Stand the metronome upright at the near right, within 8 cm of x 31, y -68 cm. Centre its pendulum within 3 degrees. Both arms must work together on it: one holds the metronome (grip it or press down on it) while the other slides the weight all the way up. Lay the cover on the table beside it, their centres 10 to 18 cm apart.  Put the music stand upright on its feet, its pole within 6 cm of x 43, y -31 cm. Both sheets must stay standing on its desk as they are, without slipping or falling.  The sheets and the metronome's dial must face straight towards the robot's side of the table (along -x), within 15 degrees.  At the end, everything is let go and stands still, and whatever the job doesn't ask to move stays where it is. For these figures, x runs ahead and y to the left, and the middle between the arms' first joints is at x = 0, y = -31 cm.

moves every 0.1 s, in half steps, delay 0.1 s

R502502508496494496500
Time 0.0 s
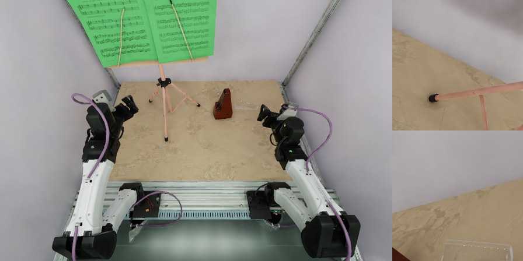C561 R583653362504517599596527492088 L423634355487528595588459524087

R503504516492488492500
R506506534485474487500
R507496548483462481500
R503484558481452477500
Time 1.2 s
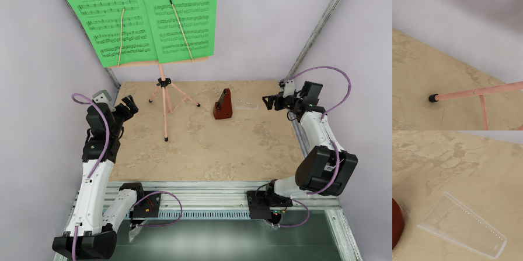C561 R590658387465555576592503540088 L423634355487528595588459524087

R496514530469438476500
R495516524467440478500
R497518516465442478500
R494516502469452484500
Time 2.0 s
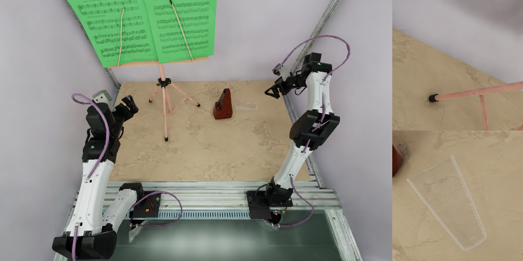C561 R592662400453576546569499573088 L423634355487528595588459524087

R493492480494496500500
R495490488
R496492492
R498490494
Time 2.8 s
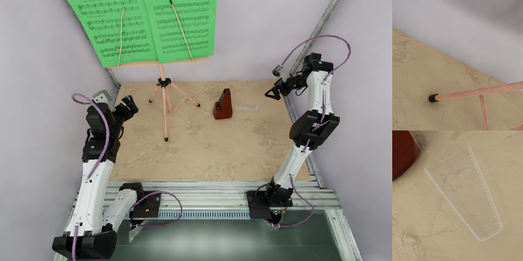C561 R592662397452577542567502574088 L423634355487528595588459524087

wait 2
R491516515508488504500
R482532529519476509500
R470572542521464517500
R461614548519454525500
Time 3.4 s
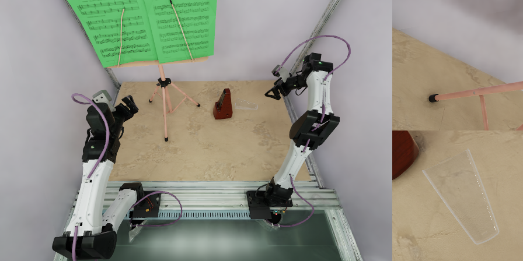C561 R591663399449575543562497579088 L423634355487528595588459524087

R454648545512452529500
R450658539510450534500
R450648539512452533500
R448632545516454533500
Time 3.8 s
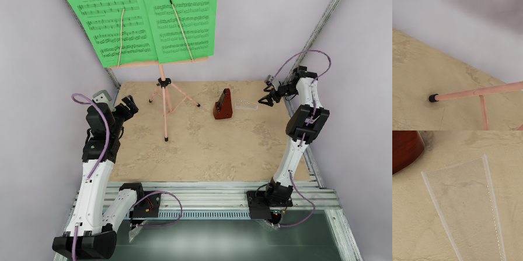C561 R587688405433567531544504590088 L423634355487528595588459524087

R451598547517466525500
R448572537515478519500
R447544515507488514500
R451522513507494512500
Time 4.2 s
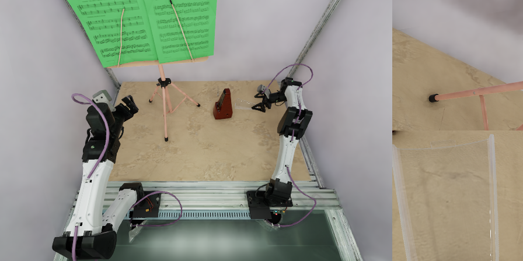C561 R583705412426562526533500595088 L423634355487528595588459524087

R458520504501496512500
R464518496497496512500
R474502497499498512500
R478500497497500512500
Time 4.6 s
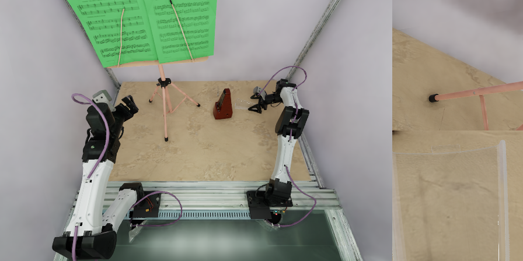C561 R580708413425561525530499595088 L423634355487528595588459524087

R478500495497500512500
R478500493495500512500
R478500493495500512500
R478494495497498512500
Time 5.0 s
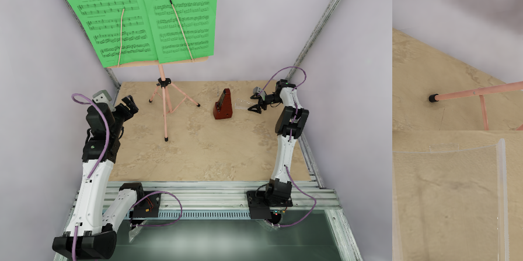C561 R580709413425561525531499595088 L423634355487528595588459524087

R480494495497498510500
R486494497498498506500
R492498496
hold
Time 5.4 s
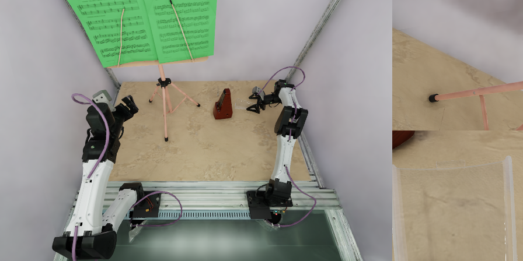C561 R577708413422558524530500595088 L423634355487528595588459524087

hold
R504502498
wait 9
R502510502500500500495
R500520504500500500495
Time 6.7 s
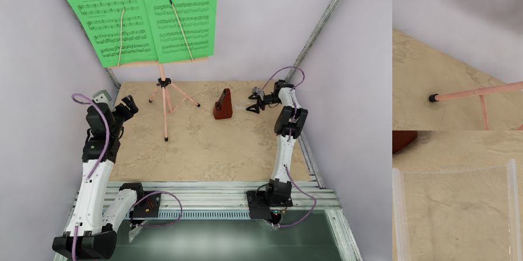C561 R577708412422558524530501595086 L423634355487528595588459524087

R500528504500500500490
R498536506500500500490
R500536504500502500490
R500536504498502500490
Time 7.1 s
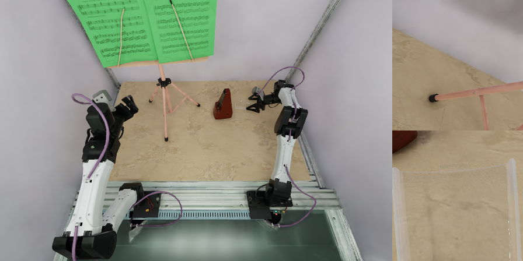C561 R577709412422557524530501595073 L423634355487528595588459524087

R500530504498502500490
R502514508502500498490
R503512510502500498490
R502514508502500498490
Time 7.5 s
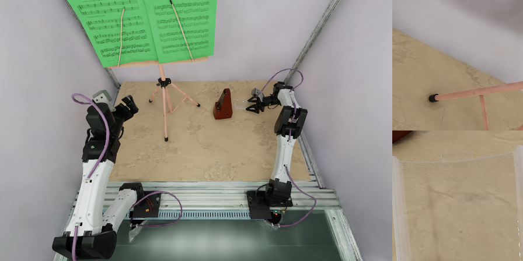C561 R577711412422558523530503595062 L423634355487528595588459524087

R502512508502500498490
R502512506502500498495
R508488500502502498495
R514464491500502498495
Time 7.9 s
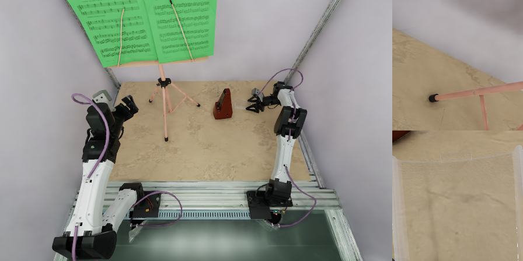C561 R577711413421557524530502595060 L423634355487528595588459524087

R532454470500518498505
R545444451500532498500
R561446437500546498500
R578446456510554491500
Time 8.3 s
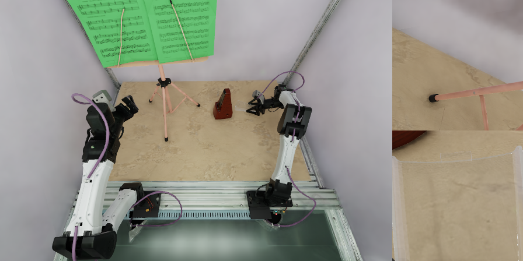C561 R579710402422558526539511592060 L423634355487528595588459524087

R583450475517558489500
R579456478517560489500
R575460478518560491500
R575458476518560491500
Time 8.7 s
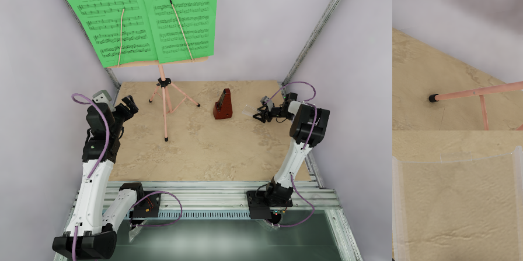C561 R588710393434560545562510578060 L423634355487528595588459524087

R579458476518560491500
R581456473517562489500
R582456469515562489500
R582458467515562489500
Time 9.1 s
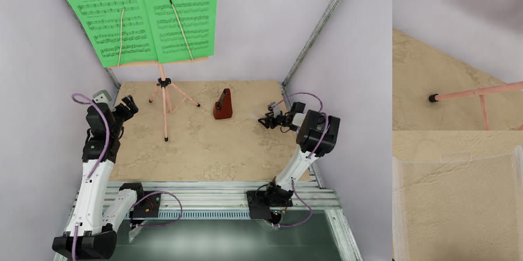C561 R597710385450561562581508558060 L423634355487528595588459524087

R582458465515562489500
R584462461513562489500
R582464459513562489500
R584464457513562489500
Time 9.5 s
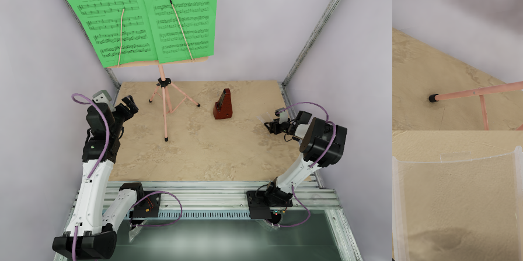C561 R605709378467562571593507536060 L423634355487528595588459524087

R584464455513564489500
R586464453511564489500
R576478462511554487500
R565492472513546487500
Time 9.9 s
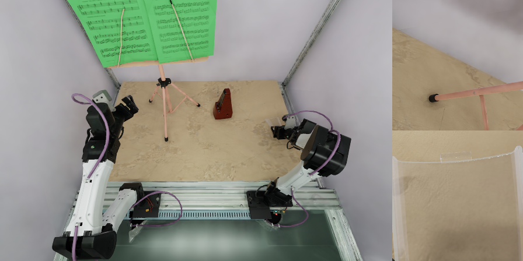C561 R615709369491563577600506507060 L423634355487528595588459524087

R547508485511530487500
R534516494511520489500
R528518498510514491500
R522520493506512492500
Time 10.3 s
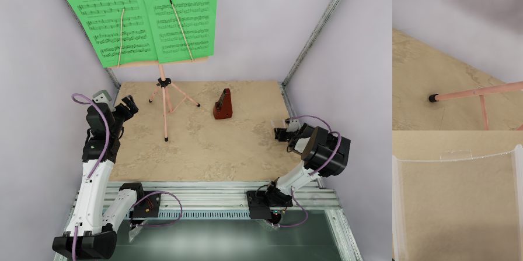C561 R619711369499559581600503498060 L423634355487528595588459524087

R515518485500510494500
R511518481496510496500
R509518477494510498500
R509518477494510498500
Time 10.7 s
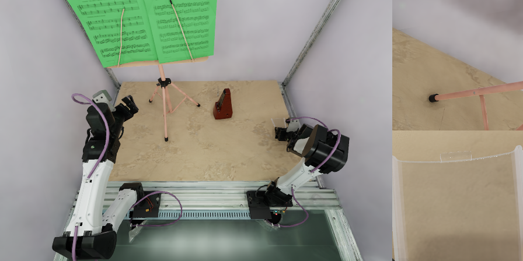C561 R620711370501556583600502498060 L423634355487528595588459524087

R509518477494510498500
R509518477494510498500
R507518480492508498500
R507518480492506500500
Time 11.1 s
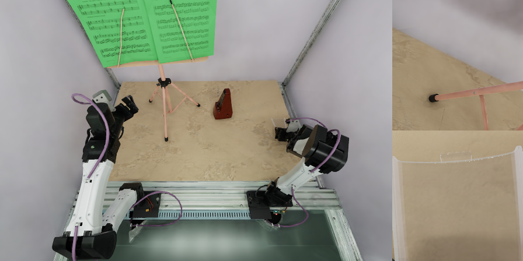C561 R620711370502555583600501497060 L423634355487528595588459524087

R505518482492506500500
R505518484492506502500
R501516486490504503500
R501516488490504503500
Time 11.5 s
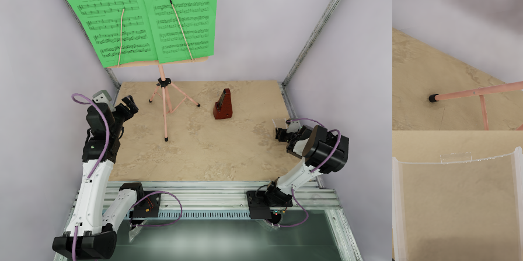C561 R621711369504555584600500495060 L423634355487528595588459524087

R499514488492502502500
R499516488492502502500
R499514488492502502500
R499510488492502502520
